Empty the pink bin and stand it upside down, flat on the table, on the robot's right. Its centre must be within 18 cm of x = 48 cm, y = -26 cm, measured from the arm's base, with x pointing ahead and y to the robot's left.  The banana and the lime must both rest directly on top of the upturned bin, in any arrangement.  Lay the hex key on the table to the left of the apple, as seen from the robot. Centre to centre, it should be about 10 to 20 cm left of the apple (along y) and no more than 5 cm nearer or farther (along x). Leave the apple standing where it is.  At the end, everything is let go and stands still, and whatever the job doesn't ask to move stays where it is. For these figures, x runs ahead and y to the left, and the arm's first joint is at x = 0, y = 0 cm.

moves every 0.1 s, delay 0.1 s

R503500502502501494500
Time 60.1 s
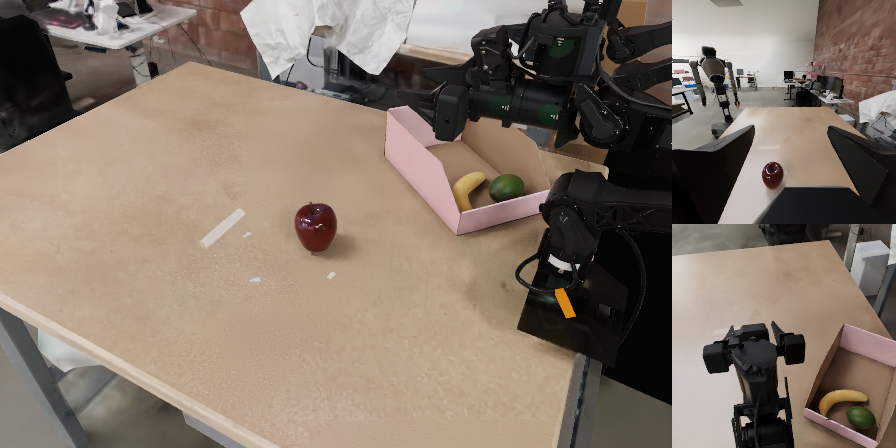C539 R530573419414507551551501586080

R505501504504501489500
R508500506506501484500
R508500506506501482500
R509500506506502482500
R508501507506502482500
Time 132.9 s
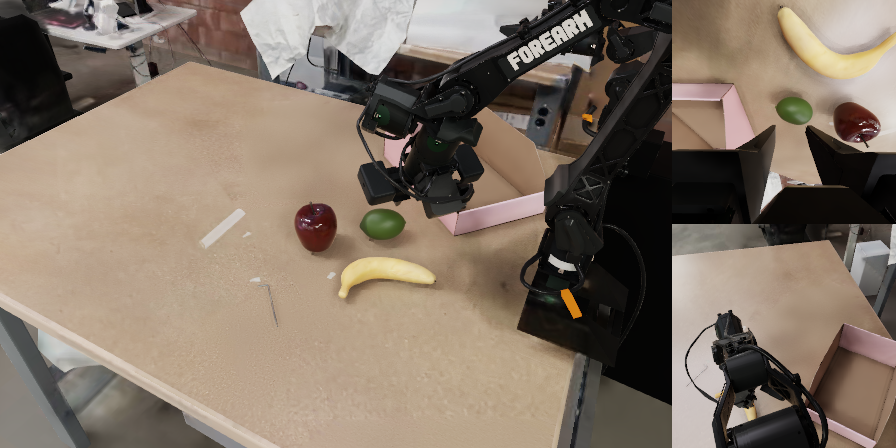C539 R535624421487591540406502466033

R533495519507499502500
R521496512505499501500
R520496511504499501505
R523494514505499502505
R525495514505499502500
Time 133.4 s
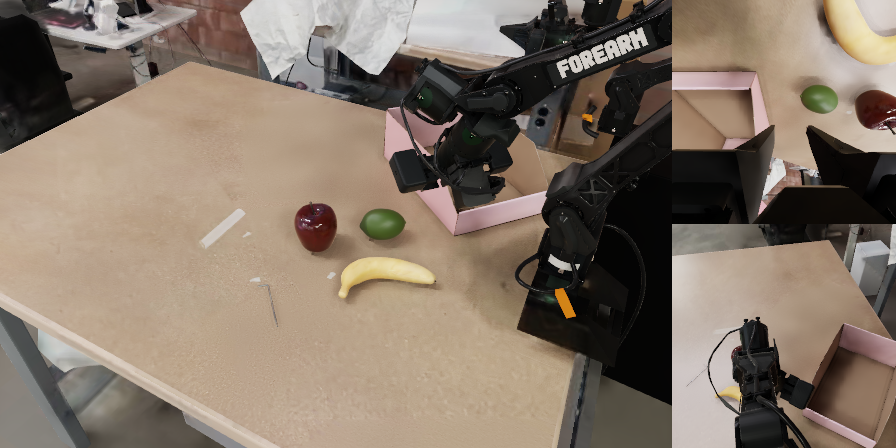C539 R547622428483586548406501465036

R519496511505499502500
R516497509504499501500
R513498508503499501500
R510498506
R508498504502500501500
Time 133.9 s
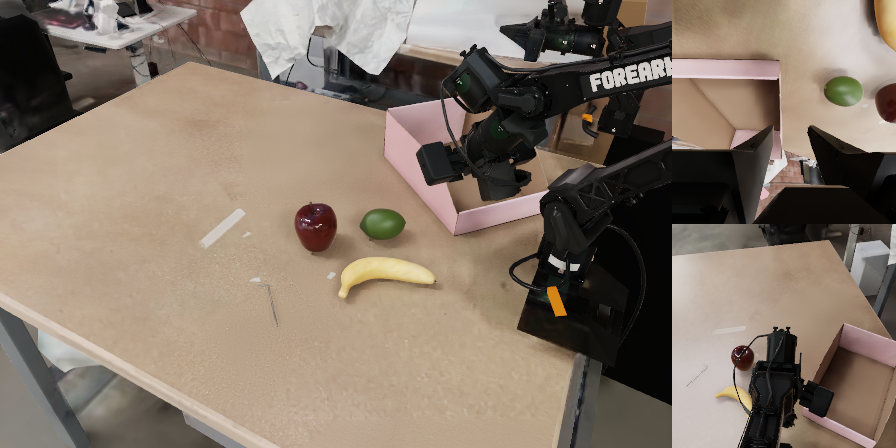C539 R556620434480583553407501463038

R506499503
R505499503
R504499503
R504499503501499501500
R505499503
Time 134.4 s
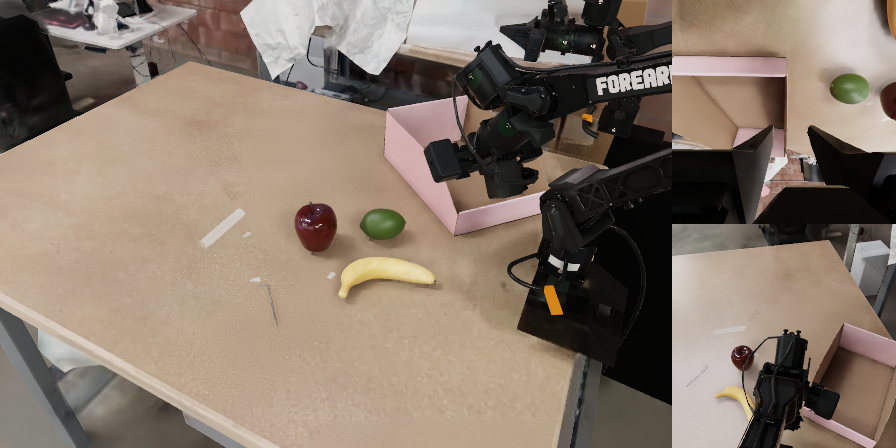C539 R558620435479582554407501463038

R505499502502500500500
R502499501
hold
hold
hold
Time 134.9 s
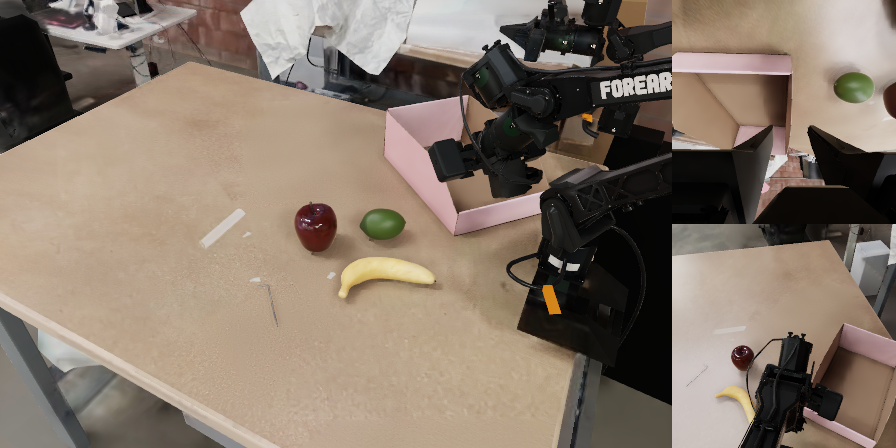C539 R559619436479581555407502463038

hold
R497508506
R495515513
R492523518
R490527520
R494518513
R495515511
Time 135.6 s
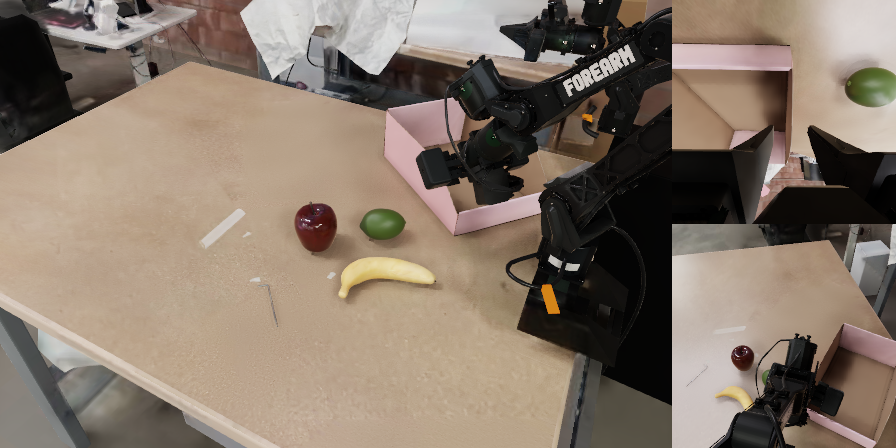C539 R556628443479580556407501463038

R494518513
R494516514
R496513510
R498507504499500500462
R499502502500500500462
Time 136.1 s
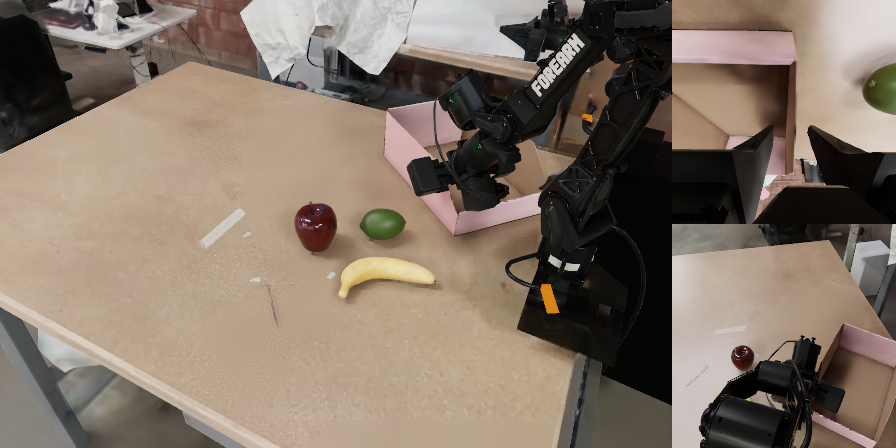C539 R554635448479581555407501463032

R500500500500500500475
R500501499500500500495
hold
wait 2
R494492502498499503499
R488484503496499507499
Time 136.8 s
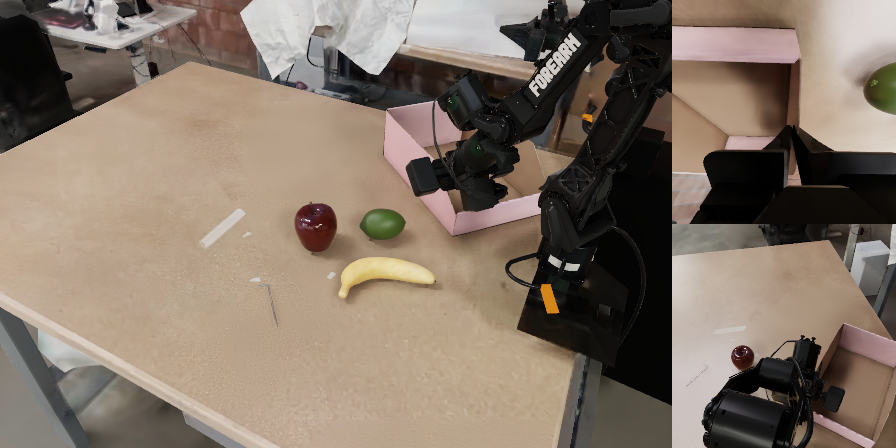C539 R554635448479581555407501463002

R480473507496498512499
R476468508495498514499
R477467508495498513499
R479470507496498512499
R488482505498498507499
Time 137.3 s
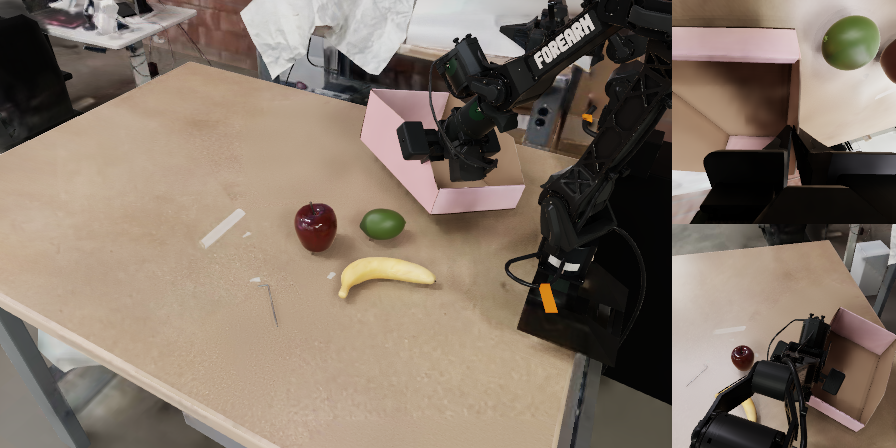C539 R544623451462580547410480462002

R496493503
hold
hold
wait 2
R491490503498500505499
R484483505496499509499
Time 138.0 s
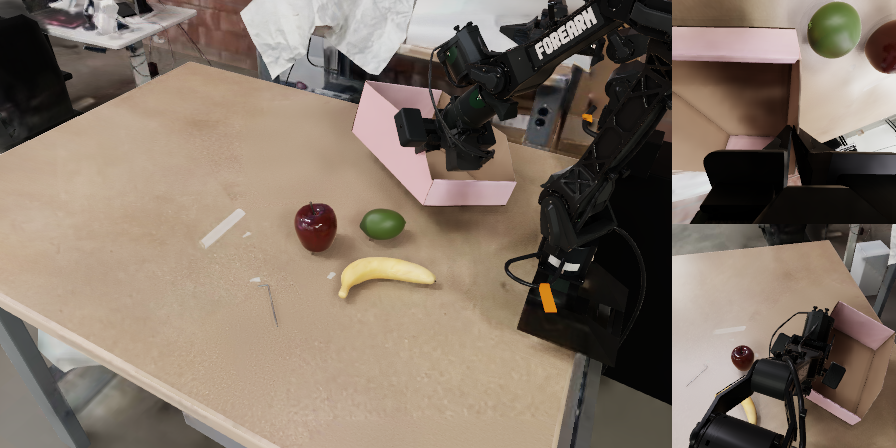C539 R542619452458579545411475461002

R476474508494498514499
R472471509493497516499
R470470510492497517499
R470473510492497517499
R471477509491497516499
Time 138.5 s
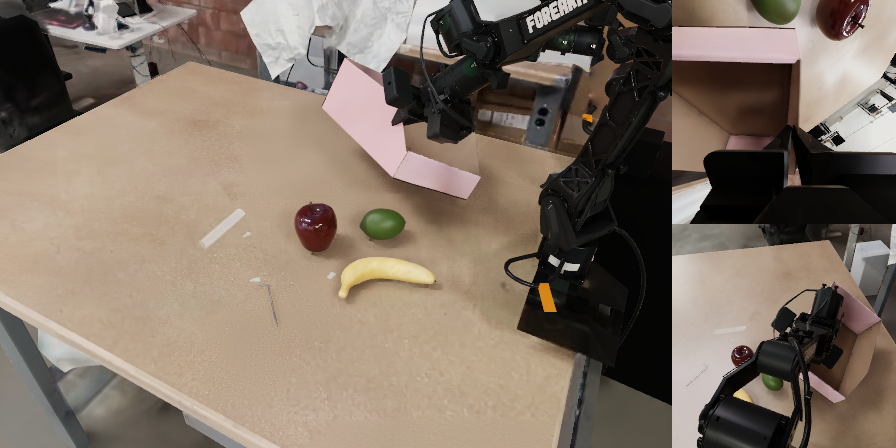C539 R529607456438570535422450463002

R471478509491497516499
R471481509491497517499
R470483510491497517499
R470487510491497516499
R471489510491497516499
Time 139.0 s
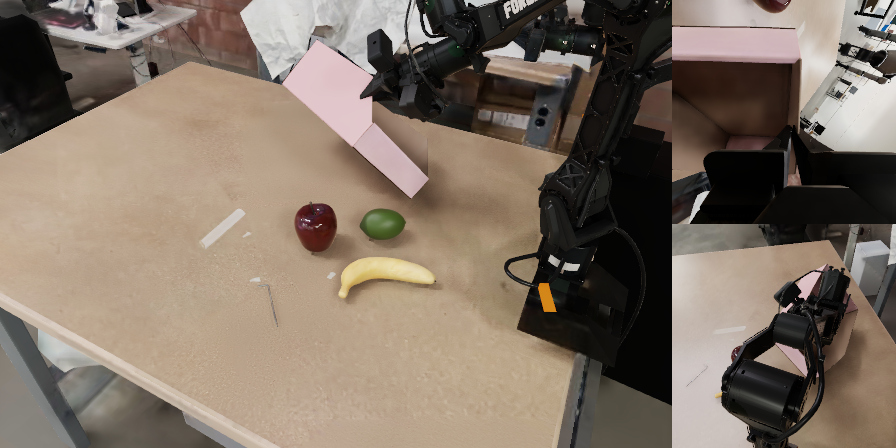C539 R514598462419554523441425470002

R472493509490497516499
R471495509490497516499
R471499509490497516499
R471501509490497516499
R472505509490497516499
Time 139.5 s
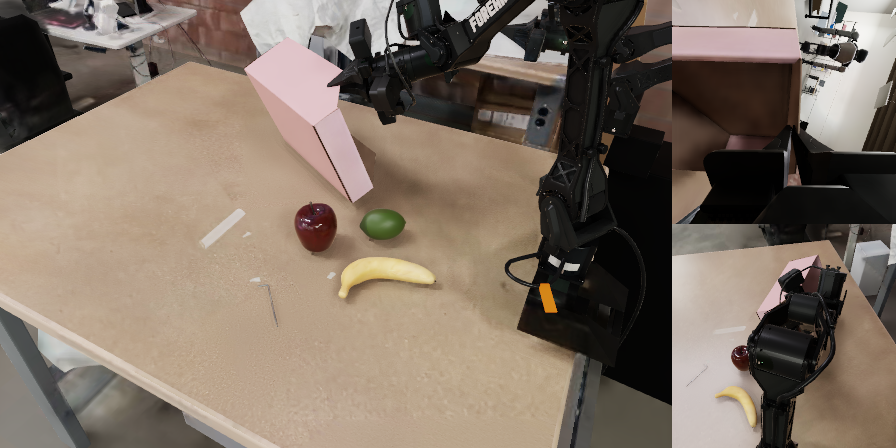C539 R500596467406533512465408483002

R472507509490497516499
R474510508490497514499
R477510507492497512499
R486507504495498507499
R491506503496499505499
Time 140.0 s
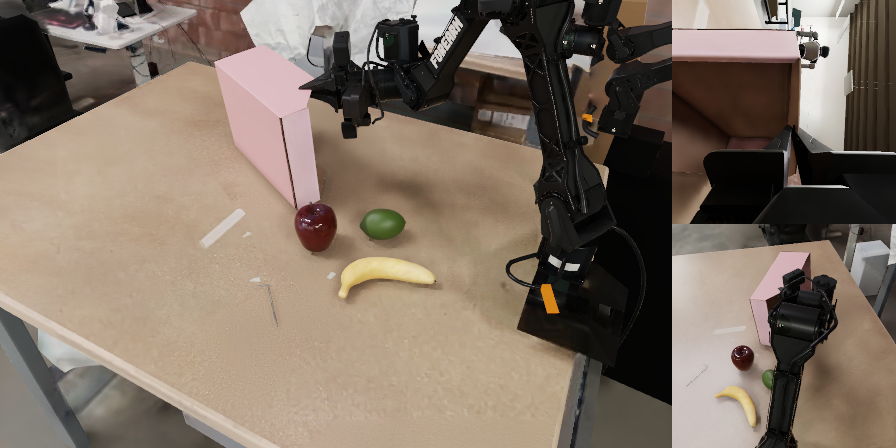C539 R487600471401511505489401496002

R491505503496499506499
R493505502497499504521
R497502500498500501521
R500501500499500499515
hold
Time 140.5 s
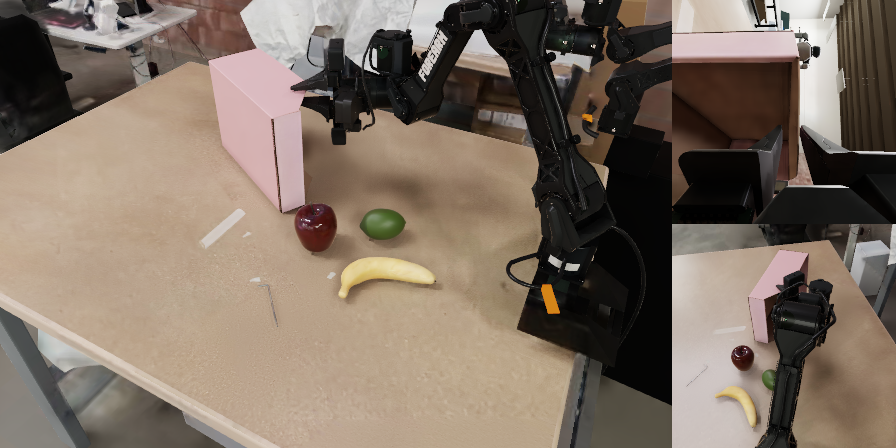C539 R484602472400505503495400501021

hold
hold
hold
R502501499500506500500
R503501500501513500500
R505500500501518501500
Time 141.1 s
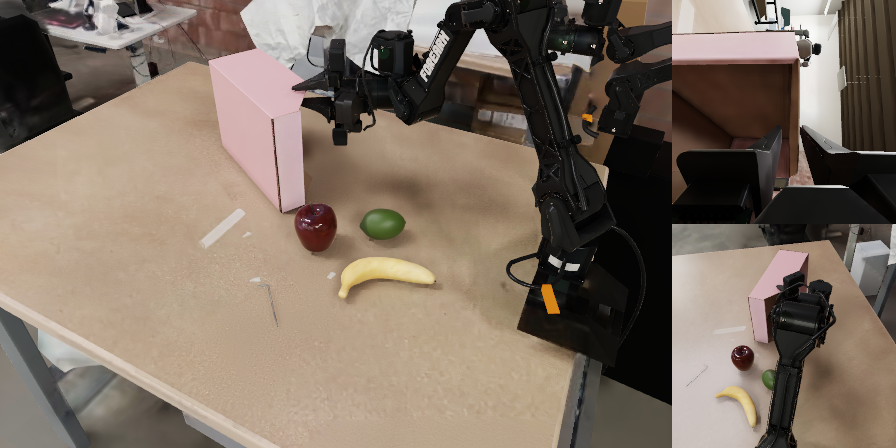C539 R485602471401506508494400501021

R506500500501520501500
R506499500500520501500
R505499501500521500500
R505499500500521500500
R505500499500521500500
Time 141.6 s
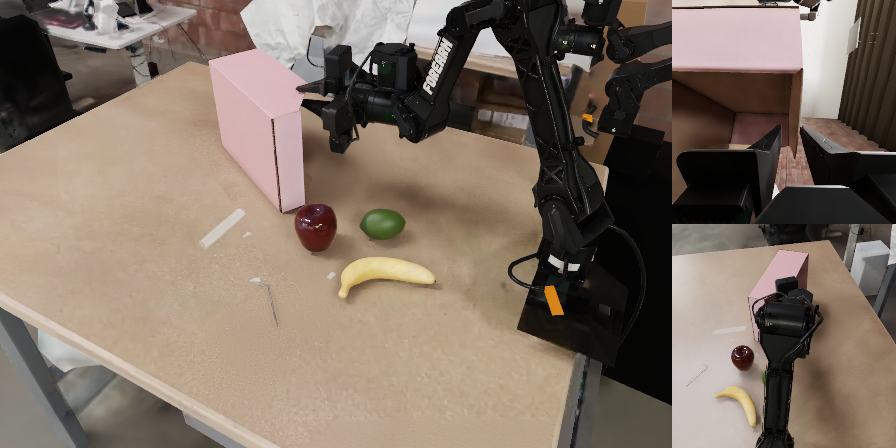C539 R487602471409506541494400501021

R504500498501521501500
R503500498501521501500
R503500498501521501500
R502500497500521500500
R502500497500520500500
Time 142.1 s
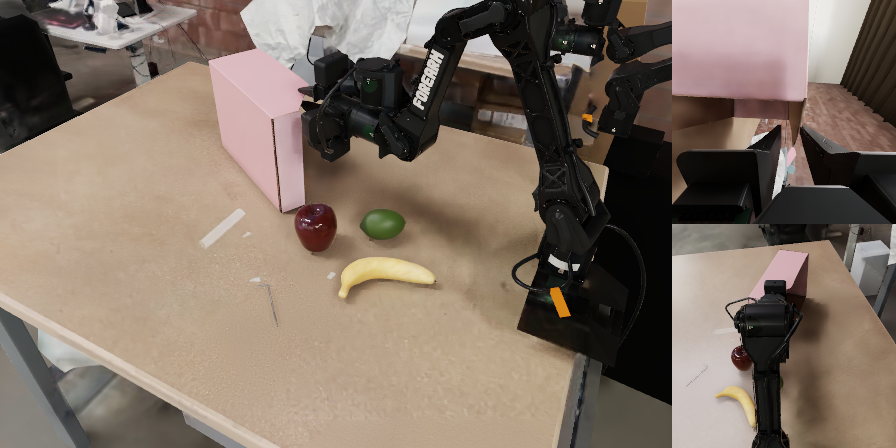C539 R489602470430504571494400500021

R502500498501519501500
R501500499500511501500
R501501500500504500500
hold
hold
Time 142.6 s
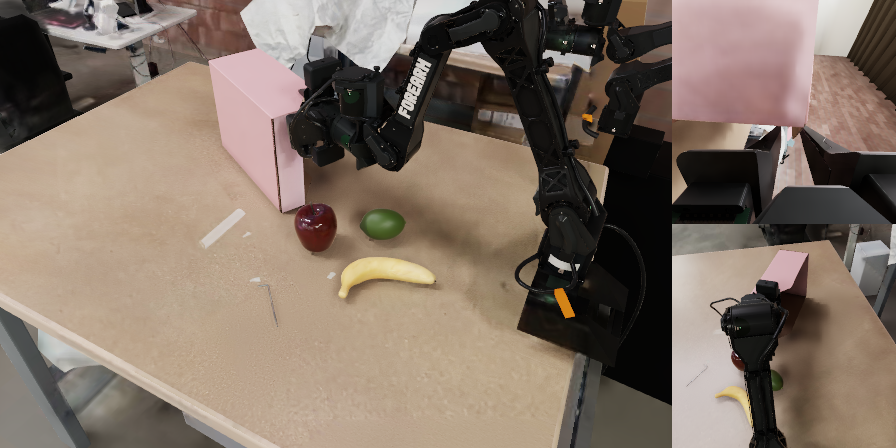C539 R489602470446503584494400500021

hold
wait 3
R499499498500502500500
R498499497
R498500496500503500500
R499500497500504500500
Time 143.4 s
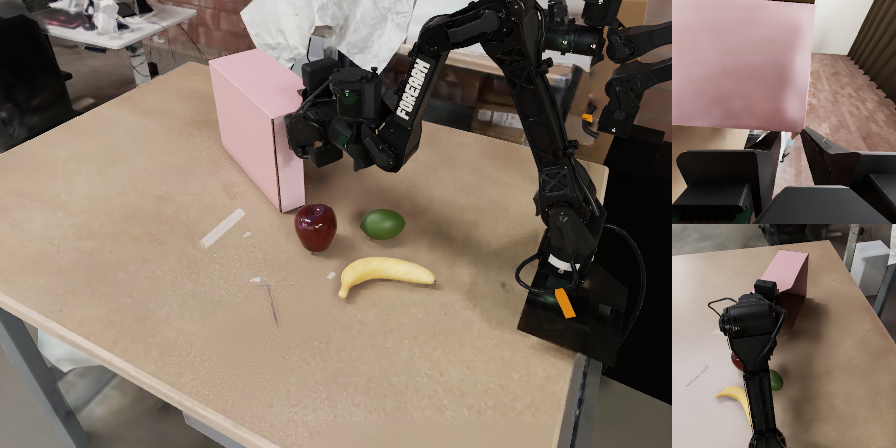C539 R488602469447503585493400500021

R500500498500503500478
R500499499500501500478
R500500500500500500489
hold
hold
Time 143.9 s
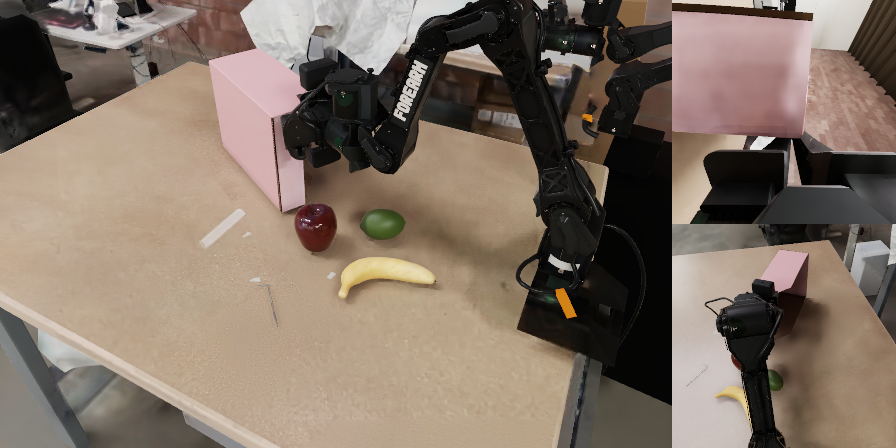C539 R488602468449503586494400499002

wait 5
R507497507497499505499
R514494514493498509499
R520492521490497513499
R522491523489496516499
R523495523489496516499
R523498523488496516499
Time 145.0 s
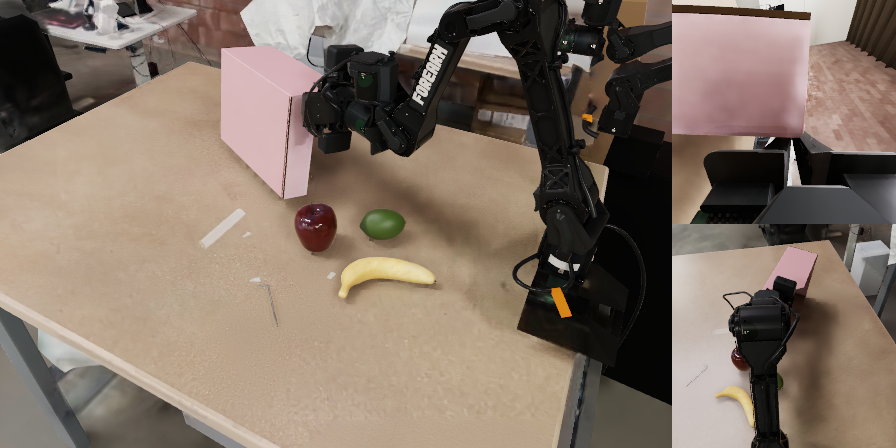C539 R496599477446505584512402513002

R522502522488496516499
R521504522488496516499
R521507521488496515499
R521509521488496515499
R521513520487496515499
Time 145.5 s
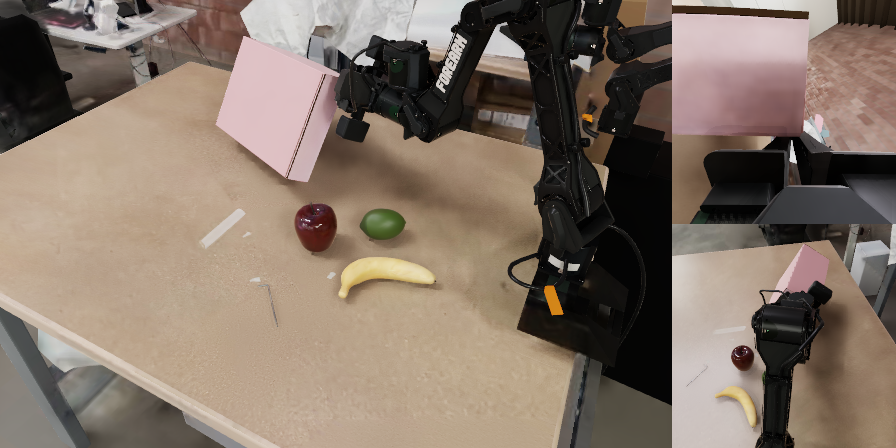C539 R508601488440507580537414535002

R520515520487495516499
R519517520487496515499
R518520519487496515499
R517522518487496514499
R517525518487496514499
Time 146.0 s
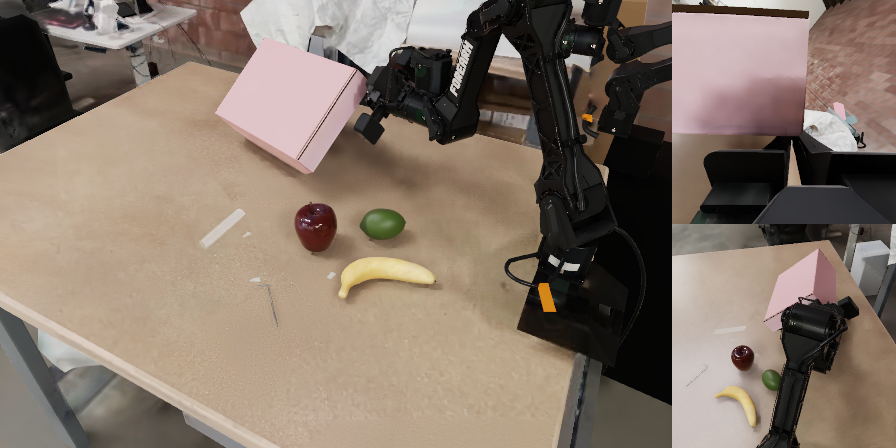C539 R518610498434508575555437555002

R516526517487496514499
R515528515486496514499
R509517509491497509499
R507518508492497508499
R510525511490497510499
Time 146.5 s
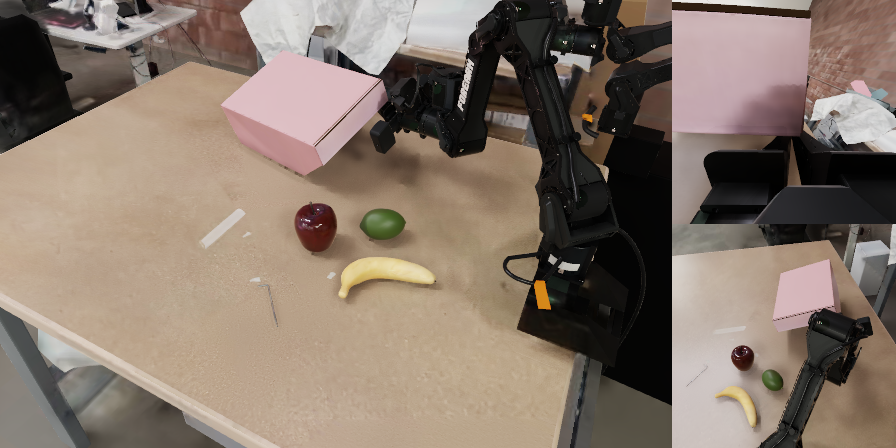C539 R525623504429509570563463569002

R508520509492498508499
R508521508491498508499
R508525509490496510499
R507522508491497508499
R506521507491498508499
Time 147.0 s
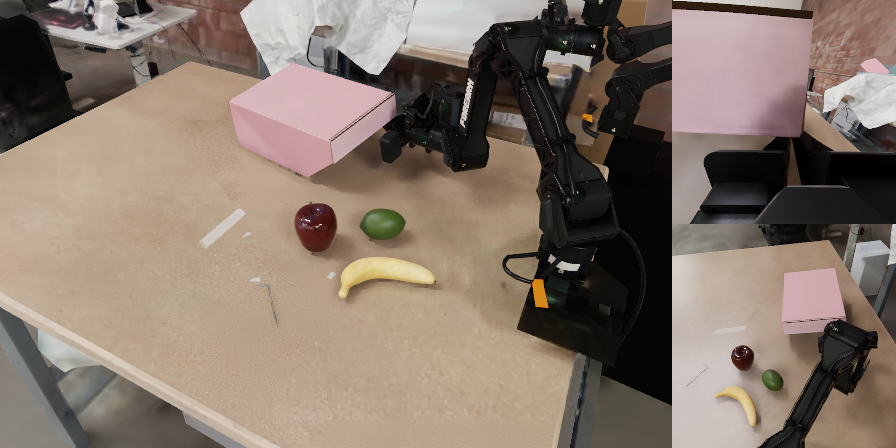C539 R530635509425509565564486575002

R506524508490497509499
R508523507490497508499
R505517506493498506499
R501508503497499503524
R500502501499500502524
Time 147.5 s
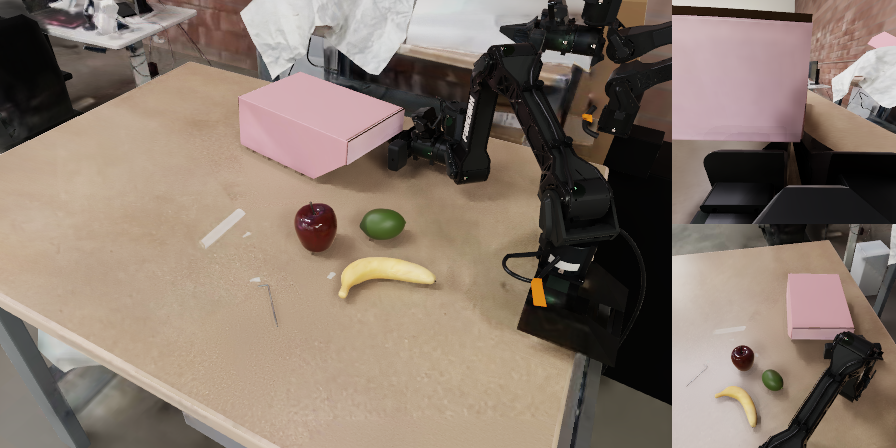C539 R532645511422509562562503578004

R500500500500500500517
R500500500
R501504498
hold
hold
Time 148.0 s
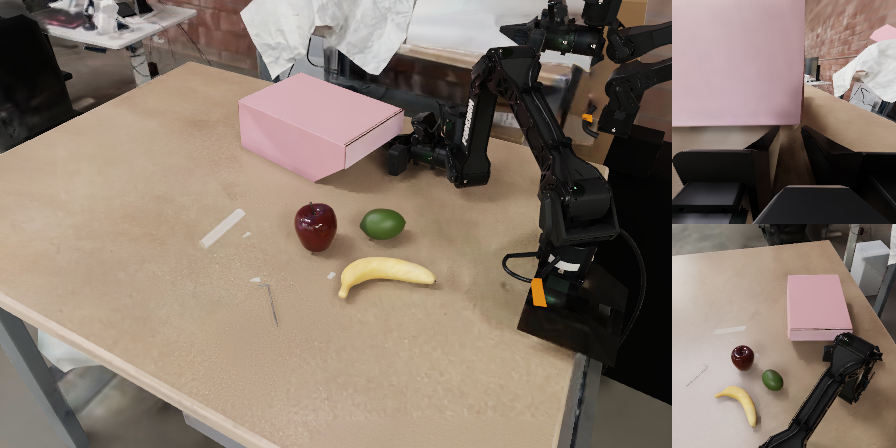C539 R532647510422510562562504578024

hold
R499498500
R509498494497500496500
R518496489494499490500
R526496483490499486500
R528496479489500485500
R525483479488500485500
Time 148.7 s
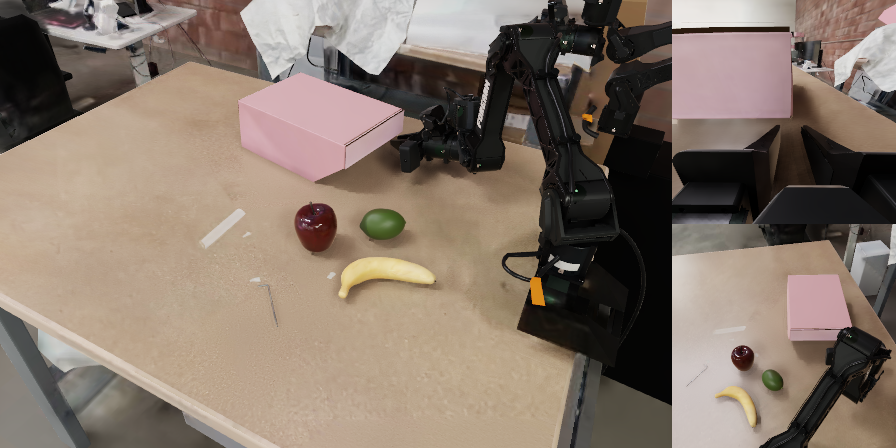C539 R540645506424527559562504578024

R523469481488500484500
R517455484489500485500
R512449484489500486500
R501446485491500489500
R493447486493500491500
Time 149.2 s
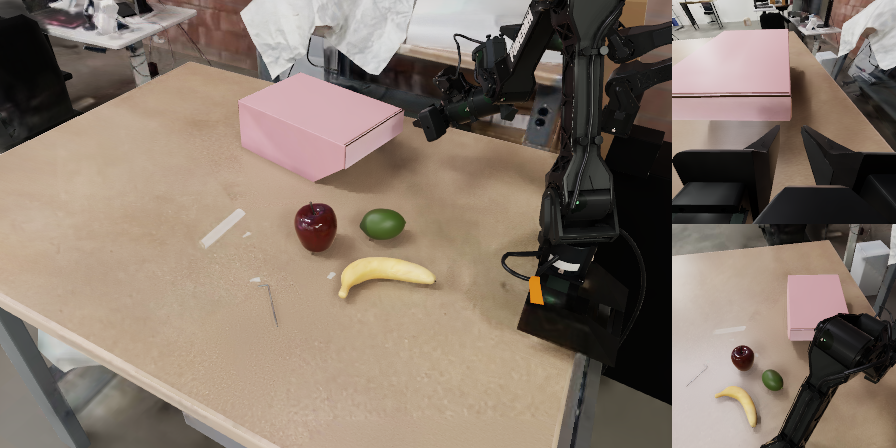C539 R549626497434556551562503578024

R489454488495499493500
R490460490496499494500
R495478495497500496500
R499493499
hold
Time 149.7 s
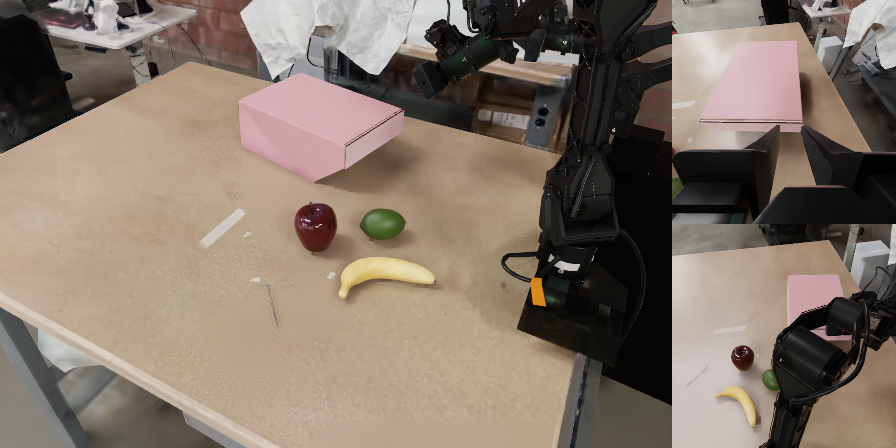C539 R545608493440566545562503578024

hold
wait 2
R498502489500498499500
R496505477500495499500
R494508468500493498506
R494509465499492498506
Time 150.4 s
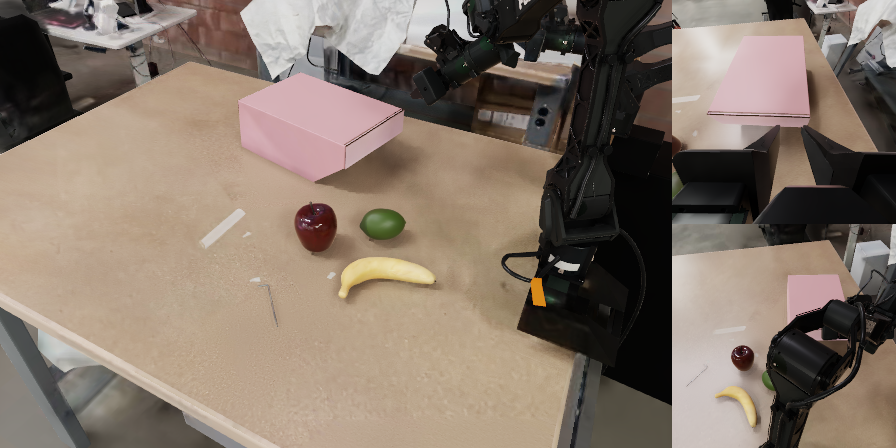C539 R544610488439567542559502581025

R495508467499493498500
R494508467499493498500
R494508465500492498500
R494508465500492497500
R494509464499492497507
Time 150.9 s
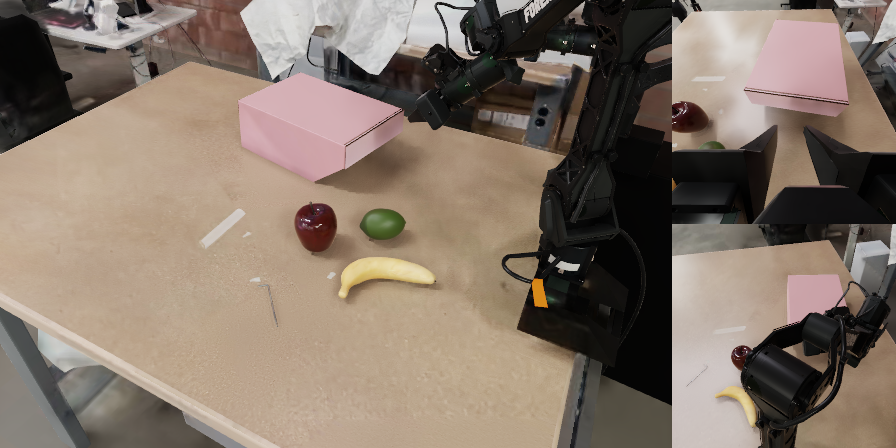C539 R541613471436570534548501588030

R494509464499492498507
R494509464499492498505
R494509464499492498505
R494508465500492497500
R494509464500492497500
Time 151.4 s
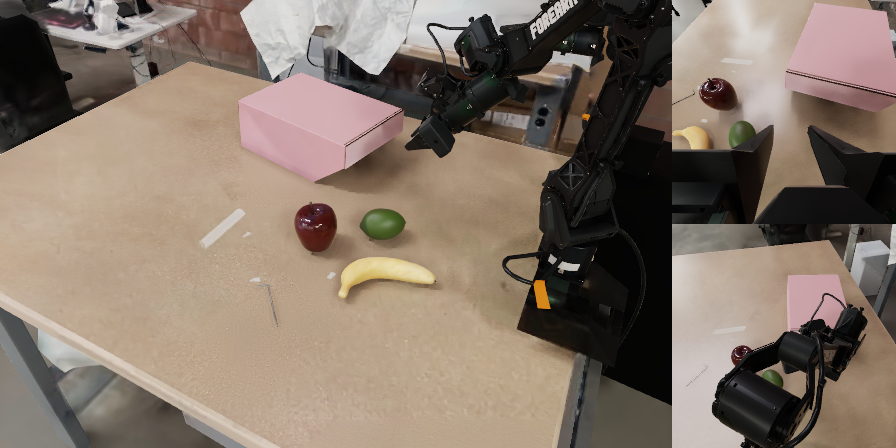C539 R538617453435572524535501594039

R494509464499492498500
R494509464499492498500
R494509465499492498500
R495509465499493497508
R495509464499493497508
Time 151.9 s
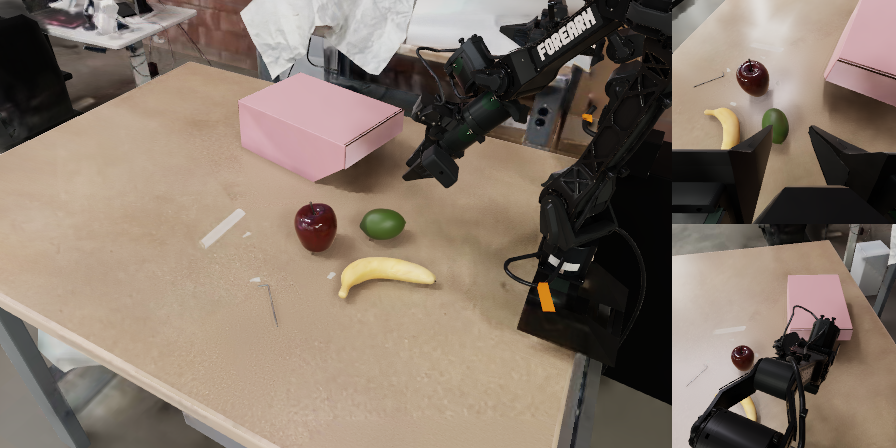C539 R535621435436575514522501598042

R494509464499492498505
R494508466500492498500
R495508469500493498500
R496507474500495498500
R497505479499496499500
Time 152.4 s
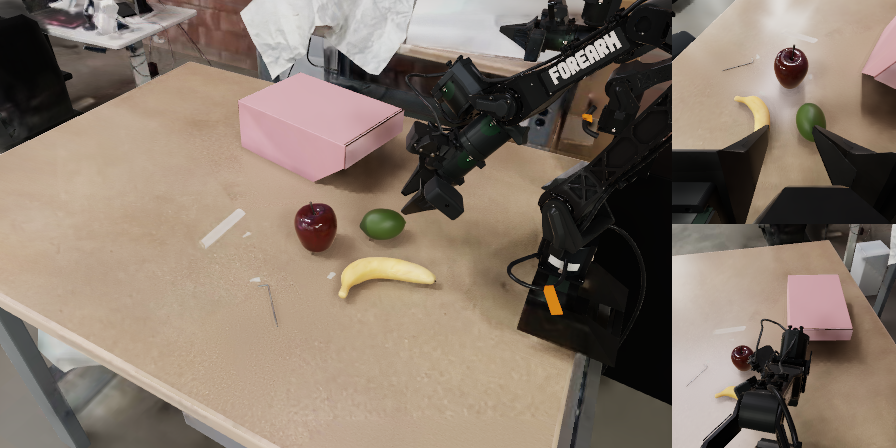C539 R533625418438578505509501600048

R498504484499497499506
R498503487500497499506
R498503489
R499502491500498500500
R499501493
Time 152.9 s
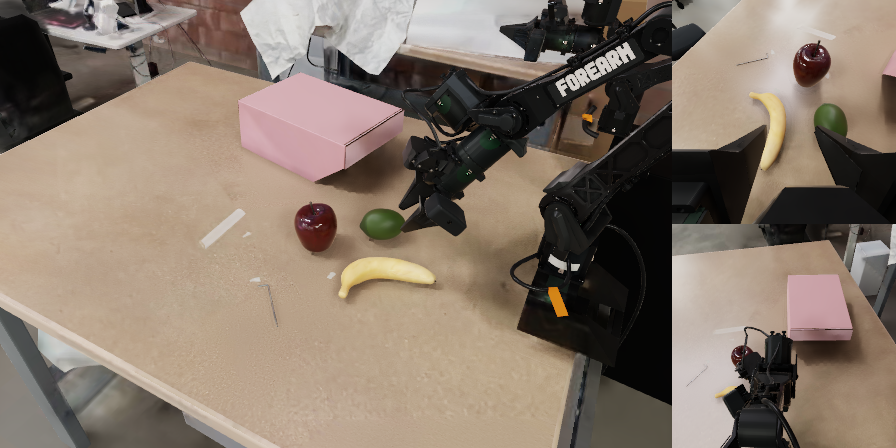C539 R532627411439579502504501600053

R499501494500499499500
R499502494500498499500
R500502495
R500502495
R500501495
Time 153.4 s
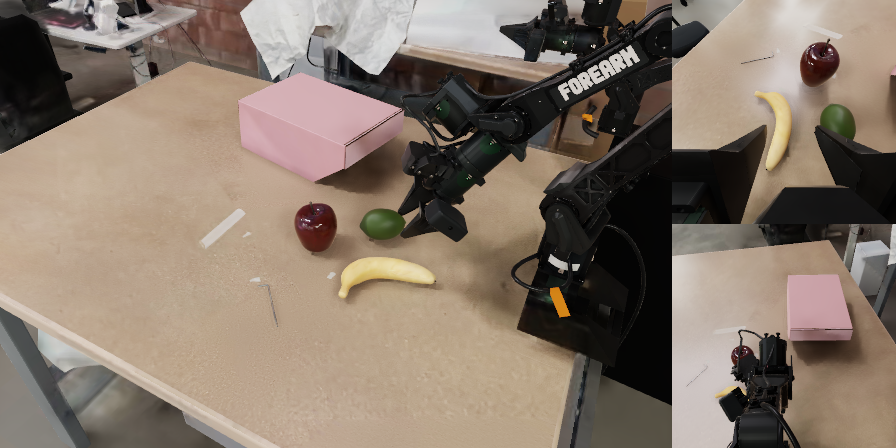C539 R531628409439580500502501600053

R500500498
hold
hold
hold
R497512498
R495524496499502500500
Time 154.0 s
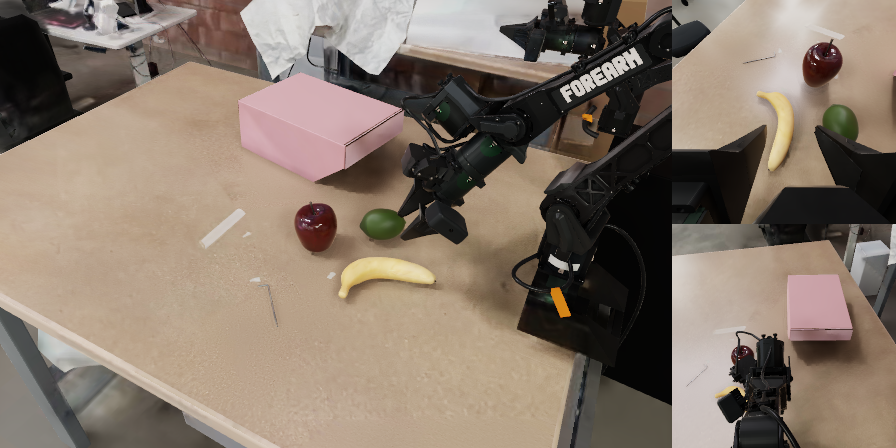C539 R531629408439580500501501600053

R492532497
R490534498
R491526499
R492522500
R492521501
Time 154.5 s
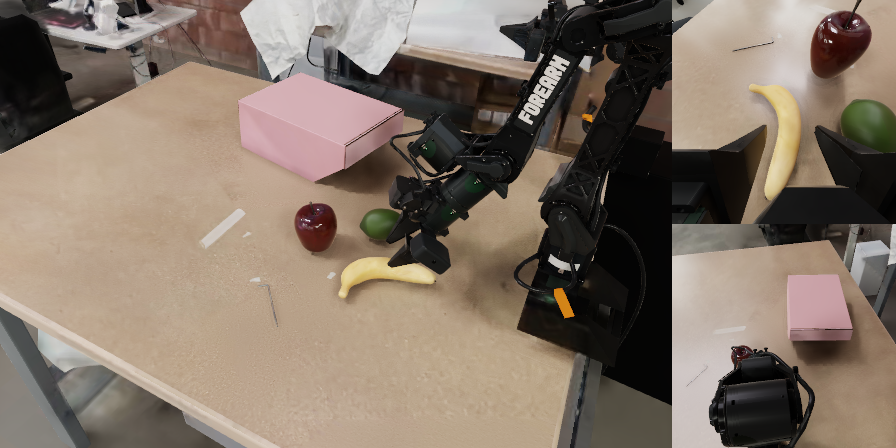C539 R527643406439580501503501600053

R493520501
R494516500
R495513500
R496510500
R499505500500500500494
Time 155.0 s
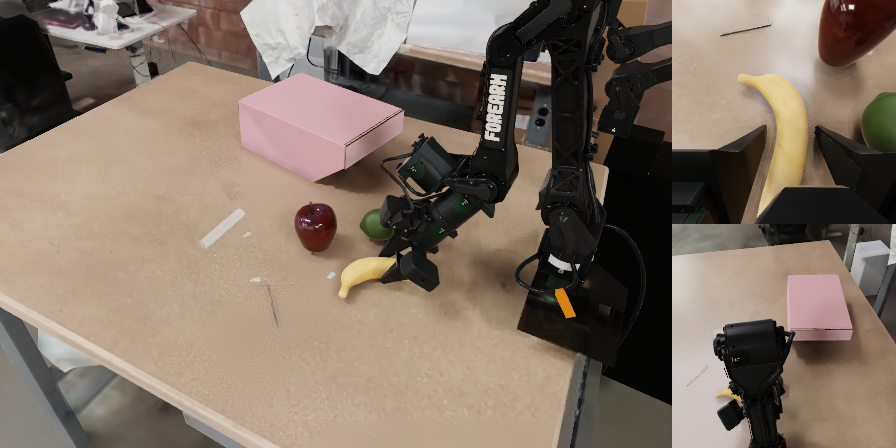C539 R525651406440580501503501600053

R499501500500500500494
R499500500500500500488
R500500500500501500488
R500500500500500500488
R500500500500500500488
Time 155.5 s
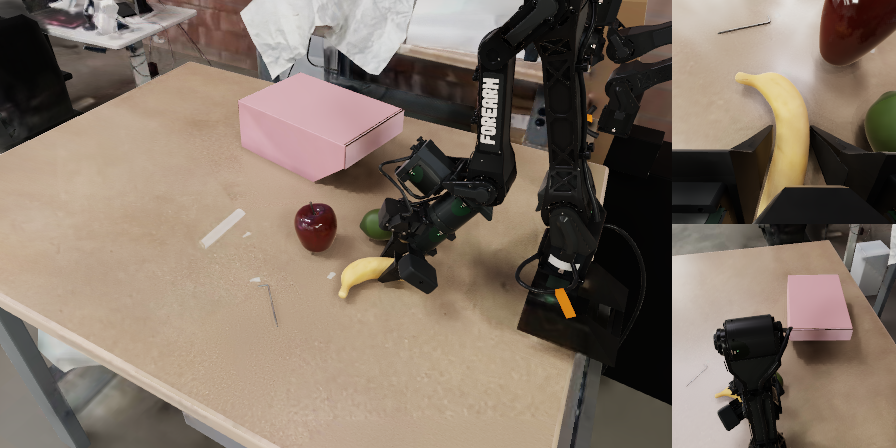C539 R524652406440580501504501600038

R500500501501500500488
R500500500501500500488
R500500500500500500488
R500500500500500500494
R500500500500500500494
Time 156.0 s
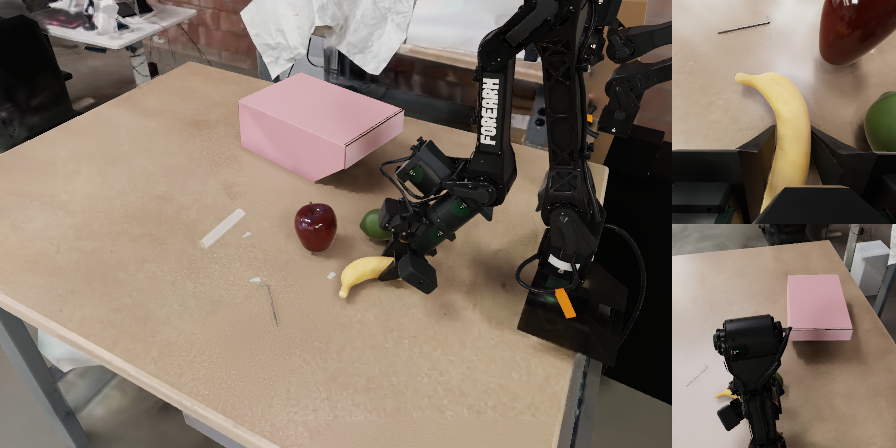C539 R524652407440580501504501600033

R501497500500500500494
R502493500500500500504
R503491500
R504491500
R502495500
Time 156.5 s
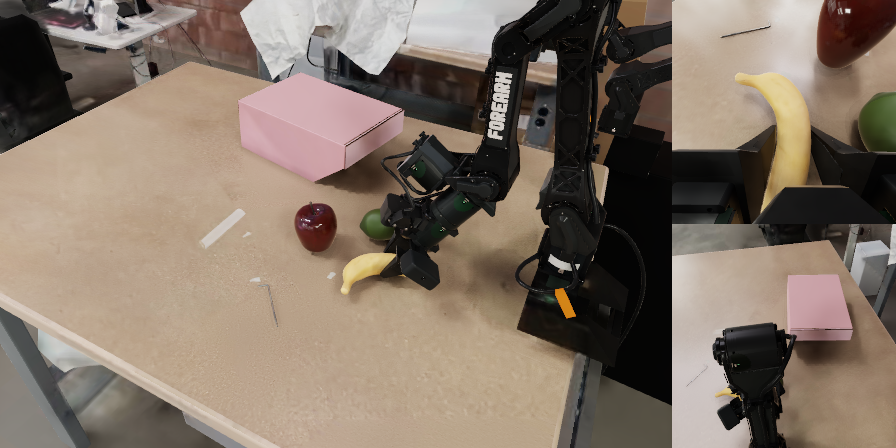C539 R525649407440580501504501600033

hold
hold
hold
hold
R504489500
R509477500
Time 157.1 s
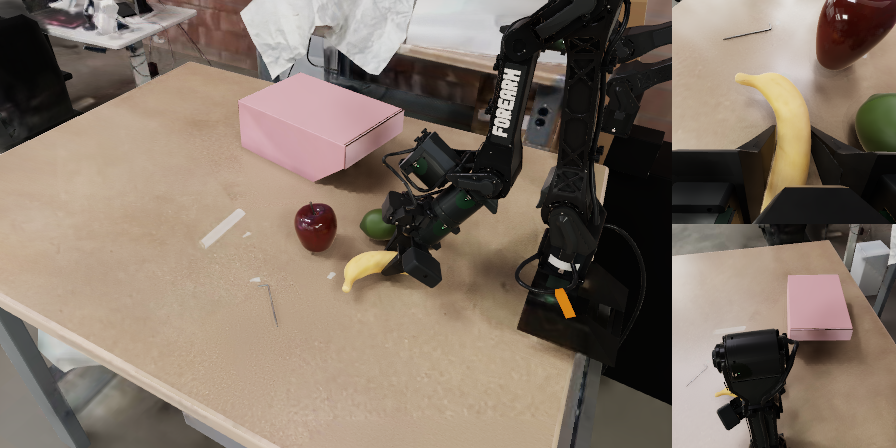C539 R525647407439579502504501600033

R511466503500501500500
R511462506
R502459520500505500500
R496459532500508500500
R492459541501510501500
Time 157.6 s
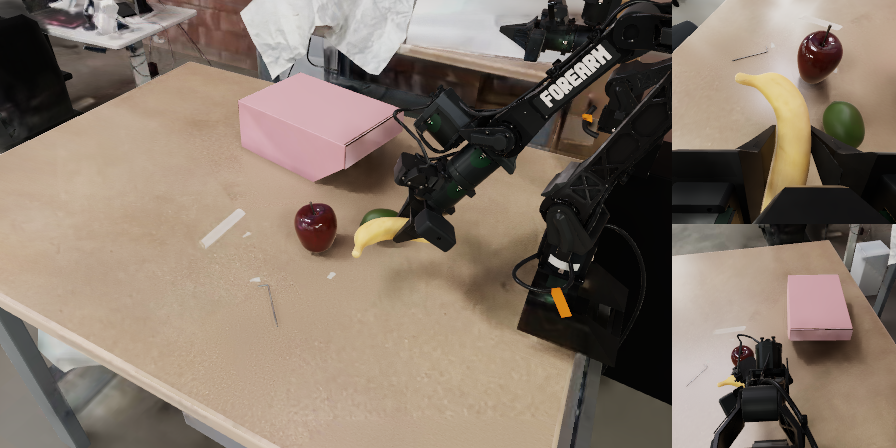C539 R529631412440580504508502600033

R493462543501510500500
R493472539500508500500
R493481536500506500500
R494486534500506500500
R495491521500503500500
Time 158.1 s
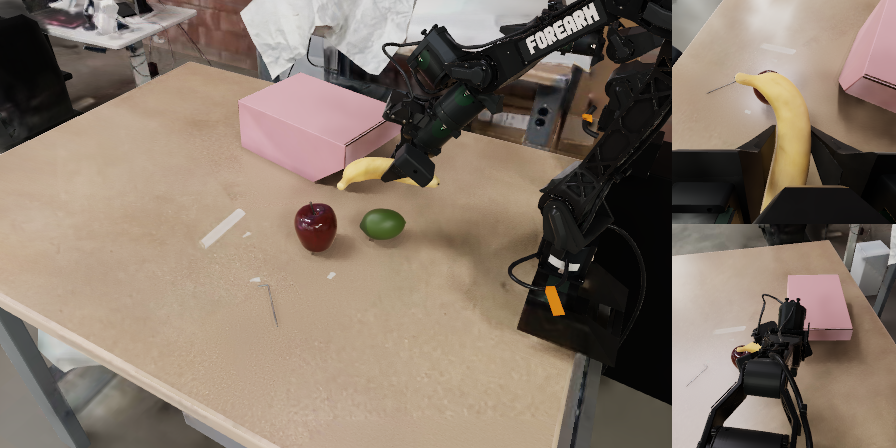C539 R525617431441580513523502597033

R496496522500503500500
R494497529500504500500
R493496537500505500500
R495497523
R496499523500503501500
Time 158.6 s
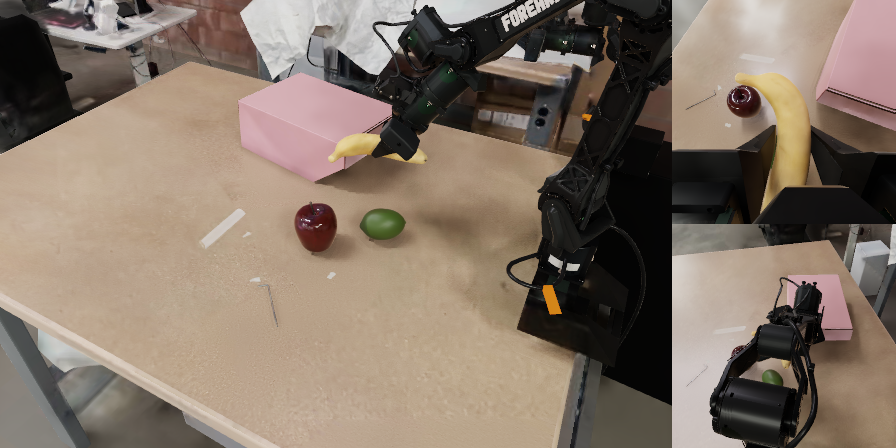C539 R522615445443580516530502595033

R494500530500504500500
R493499537500505500500
R495499523
R495500523500502500500
R494500529500503500500
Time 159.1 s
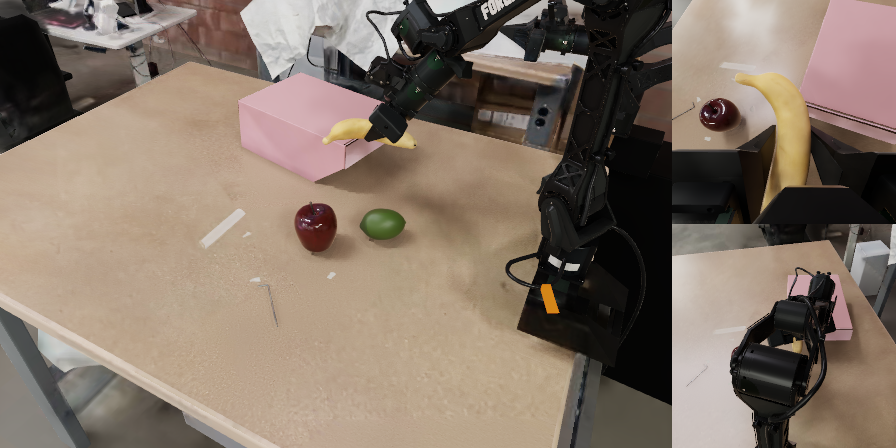C539 R520615458444580519535502594033

R493499537501505501500
R495499523
R495500523500503500500
R494500530500503500500
R493499537500504500500
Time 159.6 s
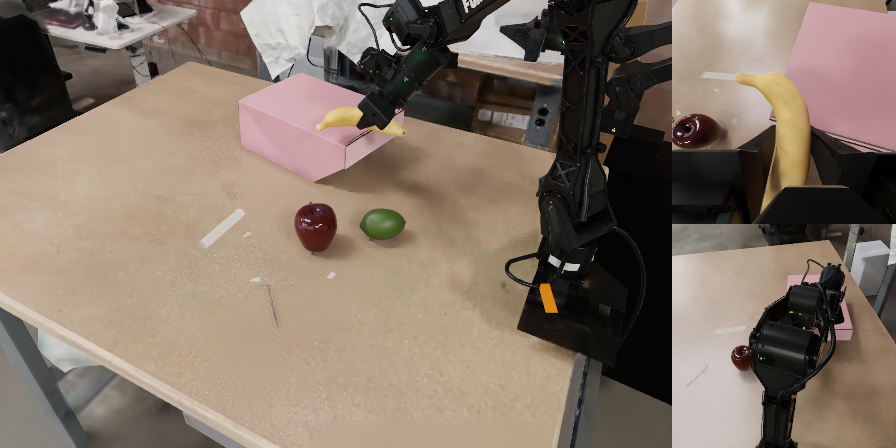C539 R517616471444580523540502592033

R496500523
R496500523500503500500
R494500530500504500500
R493499538500505500500
R496499523500503500500
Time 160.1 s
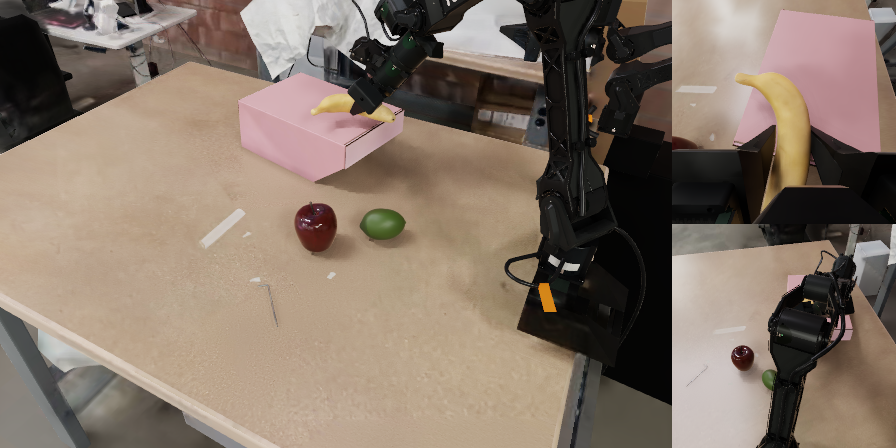C539 R514616486446580526546502589033

R495499523501504500500
R494500530500506500500
R493498538500507500500
R496499523500504500500
R496500522500504500500
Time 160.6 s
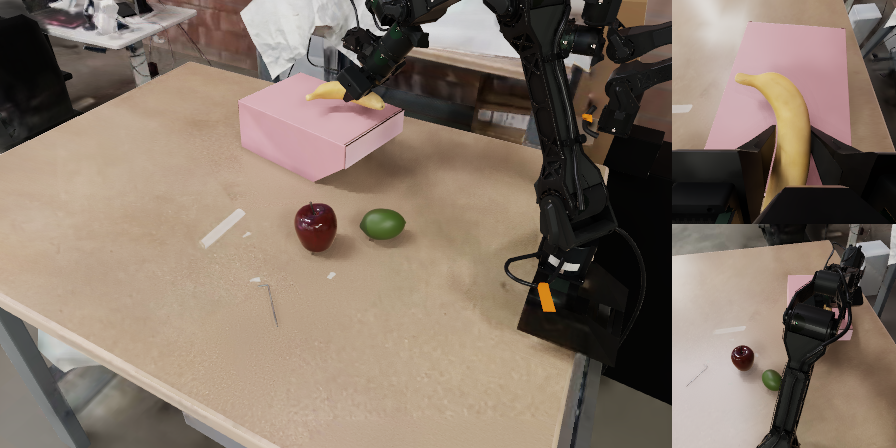C539 R512617501449581530553502585033

R494500530500506500500
R494499533501507500500
R496508525500505500500
R496517520500504500500
R498519512
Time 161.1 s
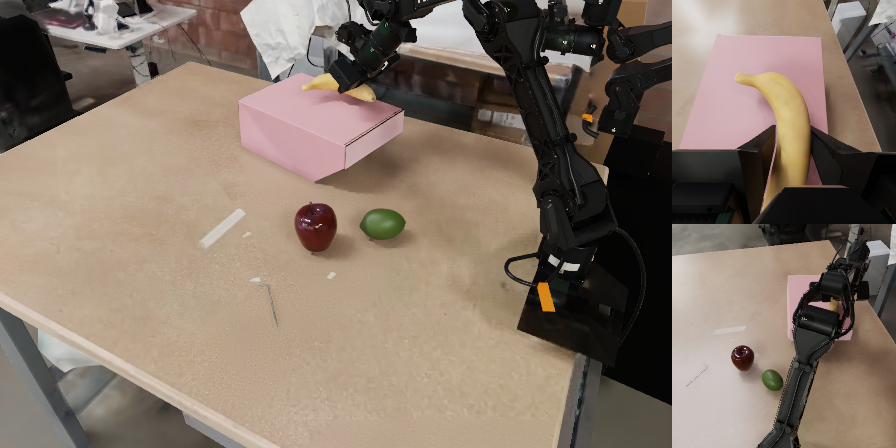C539 R509619513452581534560502580033

R499517504
R499509500500500501525
R499504500500500500525
R500503500500500500517
R501503500
